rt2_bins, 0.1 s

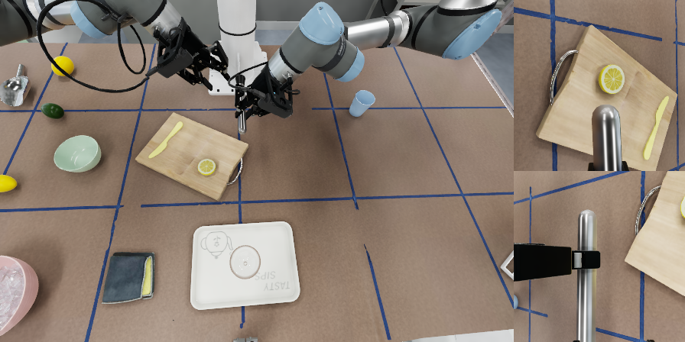R 312 -56 244, 1 52 -85, 0 -85 -52, 60. L 390 8 195, 0 -53 -85, -1 -85 53, 25. Camera 805 6 703, -41 6 -91, 5 100 5

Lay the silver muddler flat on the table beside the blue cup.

0 128 112 132 119 128 128 81 122 147 127 136 129 128 254
